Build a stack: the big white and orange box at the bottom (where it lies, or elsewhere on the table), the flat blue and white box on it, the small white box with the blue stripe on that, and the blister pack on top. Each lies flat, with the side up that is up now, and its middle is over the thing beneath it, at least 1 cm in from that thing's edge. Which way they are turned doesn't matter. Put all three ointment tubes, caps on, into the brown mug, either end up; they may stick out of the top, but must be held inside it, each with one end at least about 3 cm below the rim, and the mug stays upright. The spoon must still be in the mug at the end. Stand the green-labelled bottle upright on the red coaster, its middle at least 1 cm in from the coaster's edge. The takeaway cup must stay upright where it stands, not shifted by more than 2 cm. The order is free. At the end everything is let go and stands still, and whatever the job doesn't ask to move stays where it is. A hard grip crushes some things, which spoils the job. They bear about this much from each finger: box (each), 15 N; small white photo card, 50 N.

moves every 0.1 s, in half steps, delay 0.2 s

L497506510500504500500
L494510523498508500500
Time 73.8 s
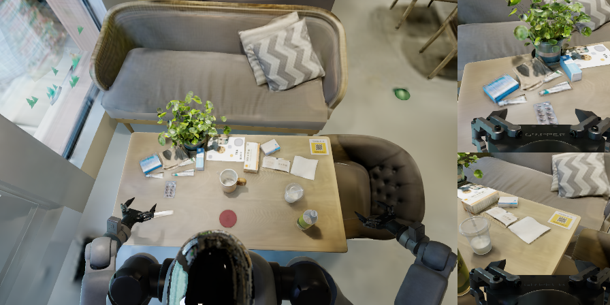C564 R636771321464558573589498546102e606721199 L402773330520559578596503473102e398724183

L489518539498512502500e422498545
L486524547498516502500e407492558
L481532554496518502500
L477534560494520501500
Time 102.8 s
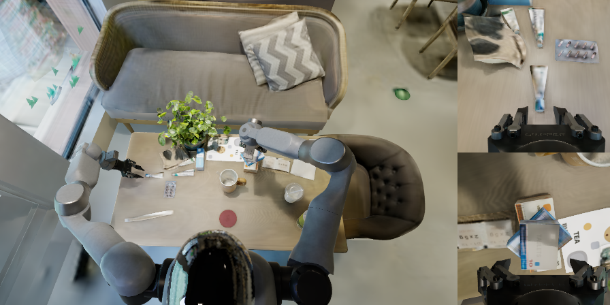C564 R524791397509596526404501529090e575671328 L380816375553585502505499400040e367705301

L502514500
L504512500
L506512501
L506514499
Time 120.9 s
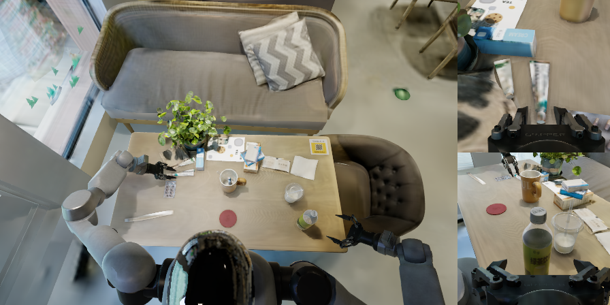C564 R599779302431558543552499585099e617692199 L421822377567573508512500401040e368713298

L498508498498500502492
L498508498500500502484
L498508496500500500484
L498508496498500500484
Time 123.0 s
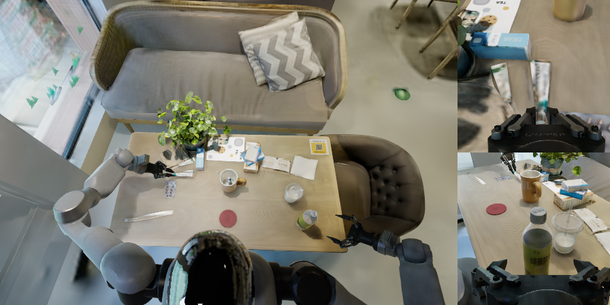C564 R599779302431558543552499585099e617692199 L423814375560580507502507400017e363706295

L564436492521528516490
L560440495522528518490
L560440501522528518490e498490500
L561440505521528516490e503494506
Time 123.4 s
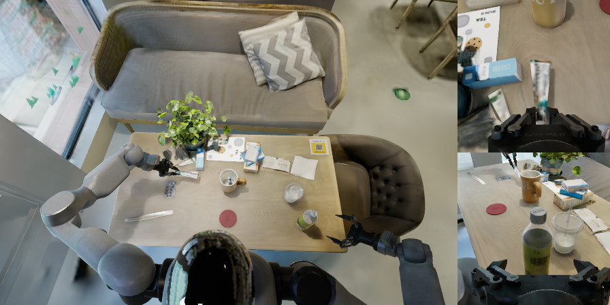C564 R599779302431558543552499585099e617692199 L431805374550587508483518403017e361700294

L561438507519528516490
L559440511520528518490
L560438515522528518490
L555444513522528518490
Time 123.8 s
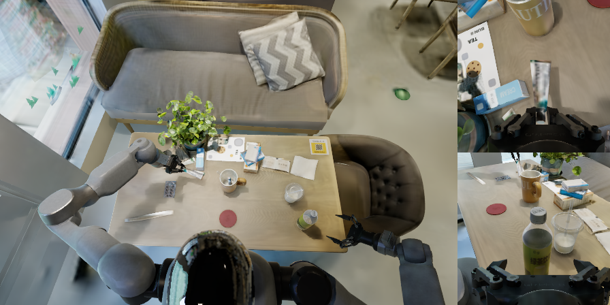C564 R599779302431558543552499585099e617692199 L441794376536592513460528413017e362697297

L558444515522528518490
L558446515520528518490
L558446515520528518490
L556446517520528518490e529498538
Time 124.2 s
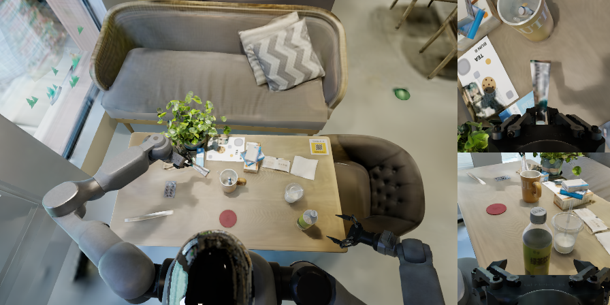C564 R599779302431558543552499585099e617692199 L451784379525595521440532427017e366695304

L556448515520528518490e533498537
L560448515520528518490
L559450513520528518490
L563452511522526518490
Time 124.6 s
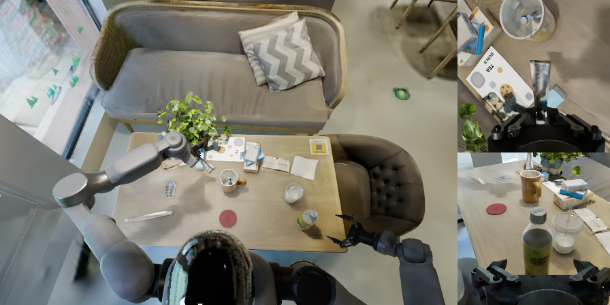C564 R599779302431558543552499585099e617692199 L461775383516594530423531445017e374693312

L561456507520526520490
L564460498520528520490
L564462496520528520490
L563468487520528520490
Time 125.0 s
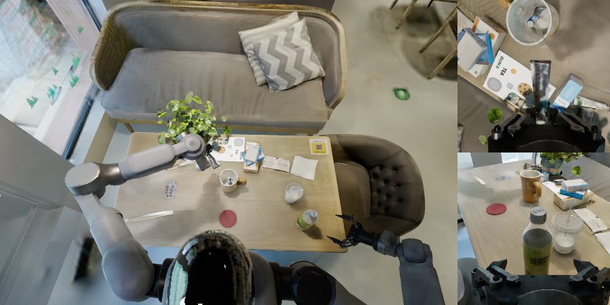C564 R599779302431558543552499585099e617692199 L471768384509591540411526462017e382690320

L565470482520528520490e555456537
L562478473518528521490e559448537
L554480473518524519490
L536488479511516511490
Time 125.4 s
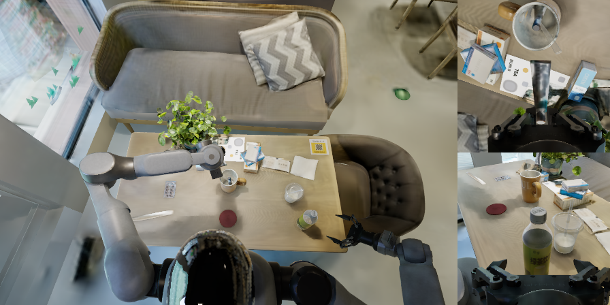C564 R599779302431558543552499585099e617692199 L484763381503585552402514484017e393684328

L531494481509514509490
L527496484511514511490e541454514
L528500477509514509490e543446514
L519496486507510507490
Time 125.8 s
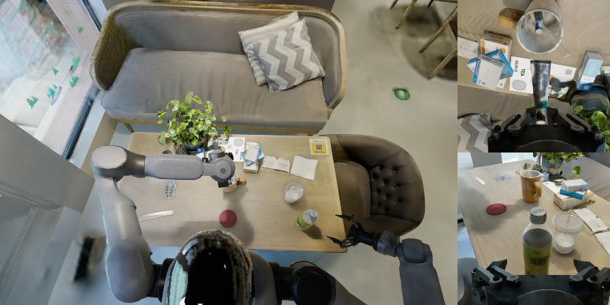C564 R599779302431558543552499585099e617692199 L490763377502581558400507494017e401678332

L517498488505508506490
L513494493504506504490e524464504
L509496493504504502490e526456502
L509494493504506504490
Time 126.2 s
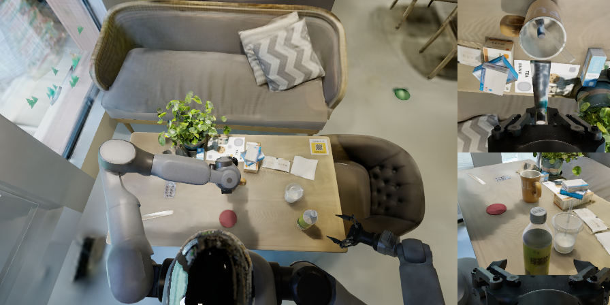C564 R599779302431558543552499585099e617692199 L492764375502580560400504499017e407673333

L511500489502506504490
L511498491504506504490
L509498493504504504490e526468502
L507498493e520468500
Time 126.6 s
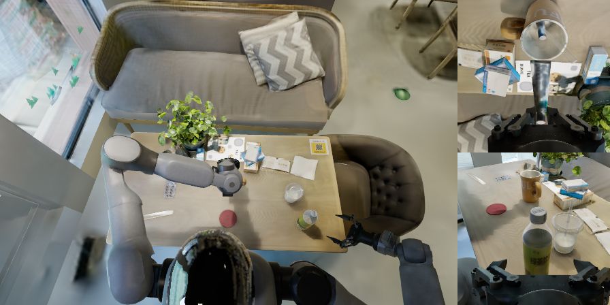C564 R599779302431558543552499585099e617692199 L494764374502578563400501502017e411668334

L506492499
L500496498
L502496498
L502496500
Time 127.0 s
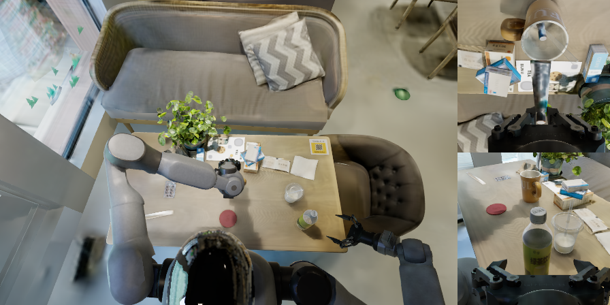C564 R599779302431558543552499585099e617692199 L495764373502577563400500503017e414665334

L502496500
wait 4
L498512498500500500509
L495524494
L493548491
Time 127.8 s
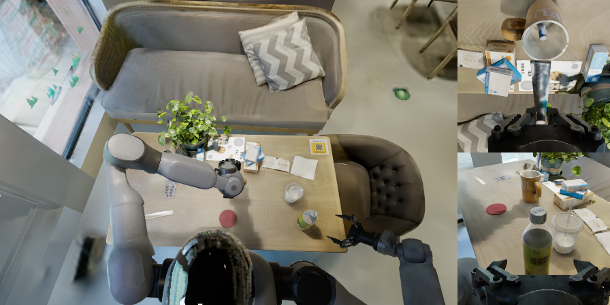C564 R599779302431558543552499585099e617692199 L495764373502577564400500503017e415667334

L495564490
L495574490
L495566492498502500500
L497546494
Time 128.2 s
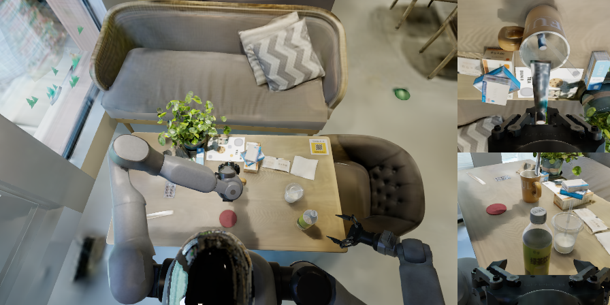C564 R599779302431558543552499585099e617692199 L494774372502577564400501503017e416670335

L498536498
L500536500
L498536496e500542502
L498528498e494540501
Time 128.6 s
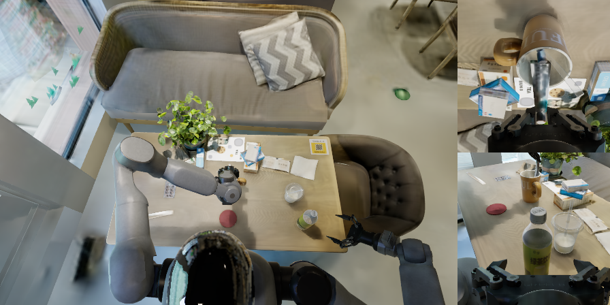C564 R599779302431558543552499585099e617692199 L494783371503578563400501504017e417676336

L498524496
L500514500
L500512500
L500514498
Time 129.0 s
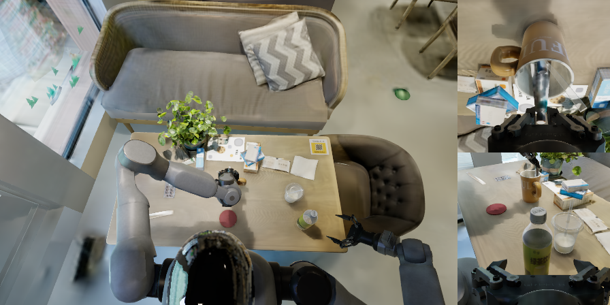C564 R599779302431558543552499585099e617692199 L494787371503578563400501504017e416681336

L500516498e496528498
L500516498e494530499
L496518498
L498510500
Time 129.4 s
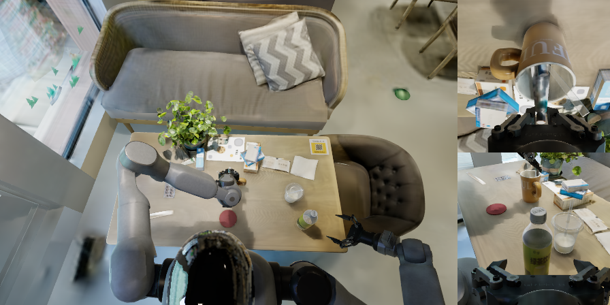C564 R599779302431558543552499585099e617692199 L494789370503578563400501504017e416684336

L500506500
hold
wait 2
L500502498500500502514
L500502498500500502512
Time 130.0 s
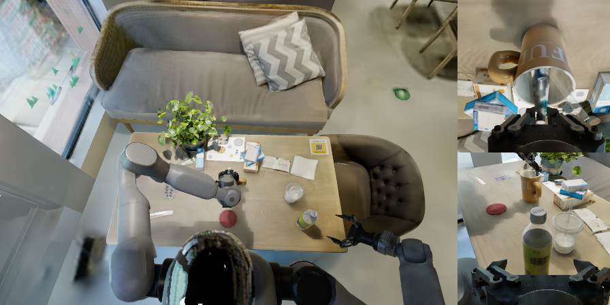C564 R599779302431558543552499585099e617692199 L494790370503578563400501504017e416685336

L500480502500500500509
L498458504
L503428510
L505416508
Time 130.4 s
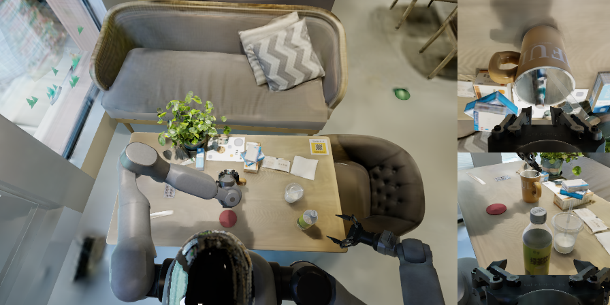C564 R599779302431558543552499585099e617692199 L494785371502578563400500504029e415682336

L505444506
L502480500
L498500496
hold
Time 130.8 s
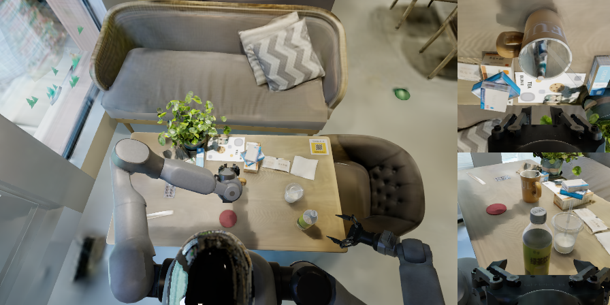C564 R599779302431558543552499585099e617692199 L494776372503578563400501504029e413677335

hold
L486502505500506500500
L477504512502510500500
L458508524504516500500
L452512526504524498500
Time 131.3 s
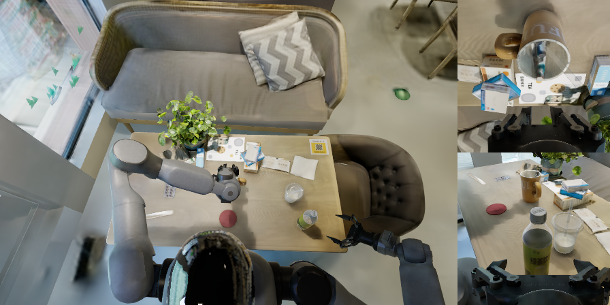C564 R599779302431558543552499585099e617692199 L492777373505577563400501507029e408677334

L438516529504524498500
L440518527504526498500
L440520527504526498500
L436524528502526500500
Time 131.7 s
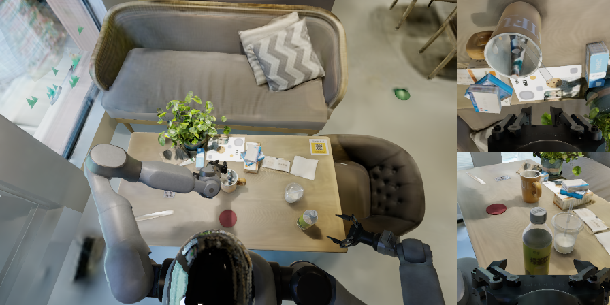C564 R599779302431558543552499585099e617692199 L482780379519575563404502526029e392675327

L436526528504526500500
L436528530506524497500
L434534524504524498500e442512451
L434534526504524500500e450514454
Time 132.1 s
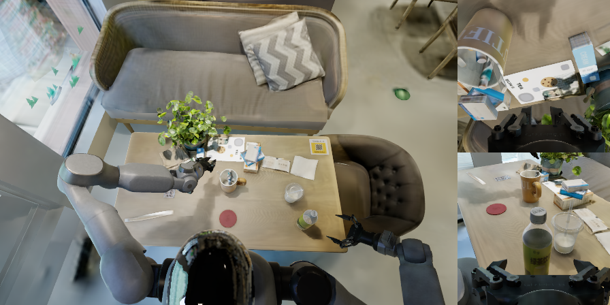C564 R599779302431558543552499585099e617692199 L471785384533573560411503545029e378674317

L432538524504524500500
L433540520504524498500
L431542520504524498500
L431544520504524500500
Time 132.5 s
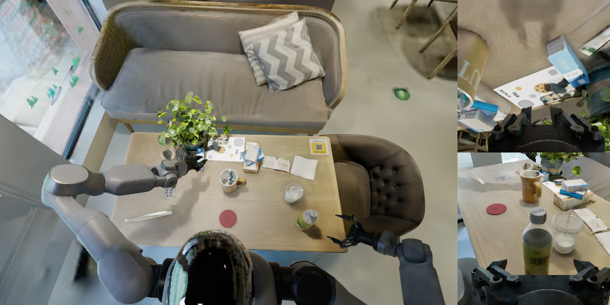C564 R599779302431558543552499585099e617692199 L460792387547570554422504562029e370676310

L432544522504524500500
L431544520504524500500
L429544520504524500500e498534500
L433542518506524499500e502538504
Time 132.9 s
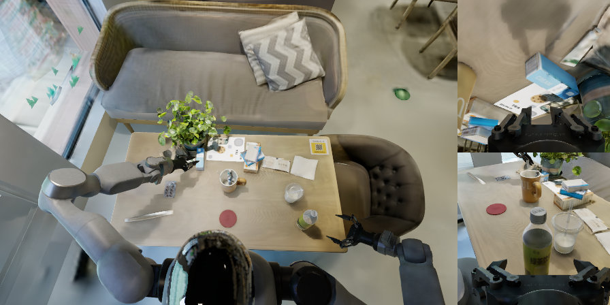C564 R599779302431558543552499585099e617692199 L447801389559567544438504578029e368680308

L453524518504512500500
L461524515502512502500
L473522508504516500500
L461526511504514500500
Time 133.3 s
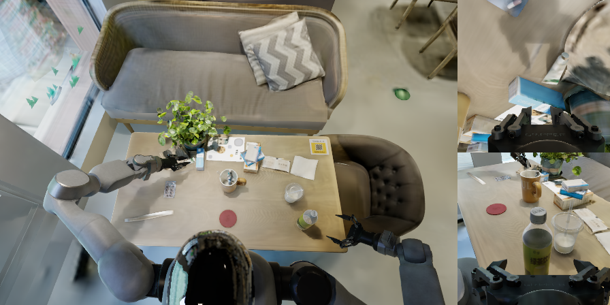C564 R599779302431558543552499585099e617692199 L440806391565566538447503585029e369685308

L471518509502510500500
L479512512502508500500
L485510507502508500500
L484510505502506500500
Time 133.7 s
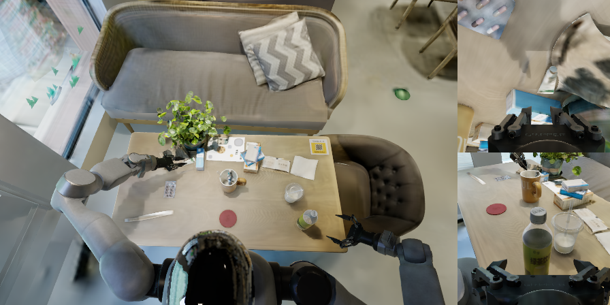C564 R599779302431558543552499585099e617692199 L434810392568565534455502589029e371689311

L486508505502504500500e500520496
L490506505502504500500e498520496
L488506505502504500500
L488506505502504500500
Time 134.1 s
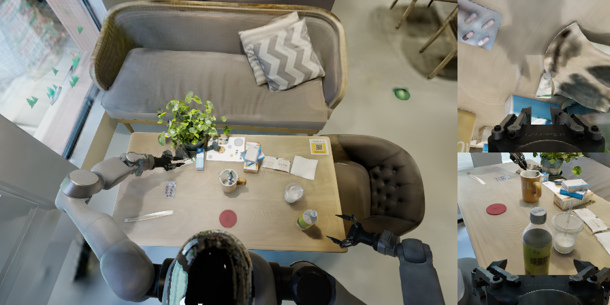C564 R599779302431558543552499585099e617692199 L432812392570565532458501591029e372692311

L490508505500506500500
L496504504
L497500506
Le493506493
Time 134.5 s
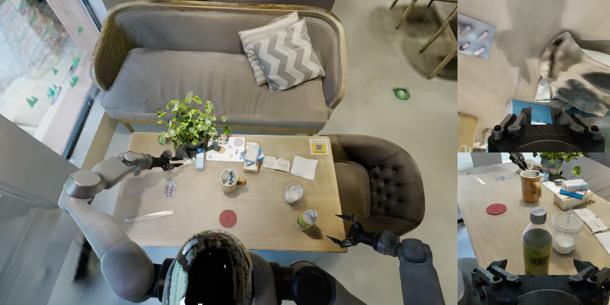C564 R599779302431558543552499585099e617692199 L429813393570565529461501592029e373694311

Le493506493
hold
hold
hold
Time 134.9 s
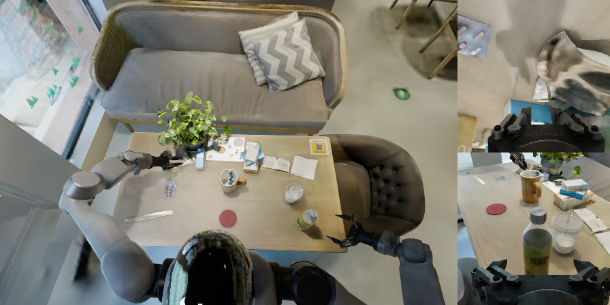C564 R599779302431558543552499585099e617692199 L429813393571564530461501592029e372695311

hold
hold
hold
hold
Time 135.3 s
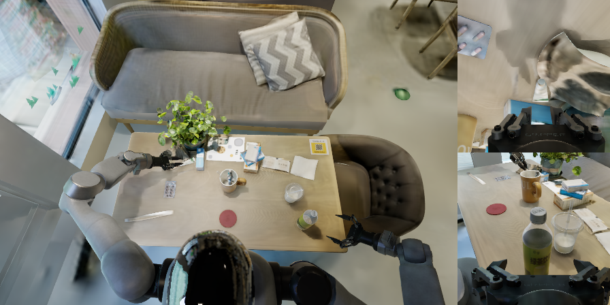C564 R599779302431558543552499585099e617692199 L430813393571564530461500592029e372695311

hold
L500510498
L500520498
L502528498
L500526500
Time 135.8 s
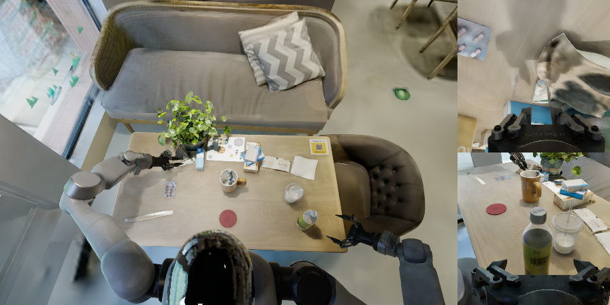C564 R599779302431558543552499585099e617692199 L429815393570565529461501592029e373697311

L498522500e501524494
L498512502e495518490
L498510502502498500500
L496510502
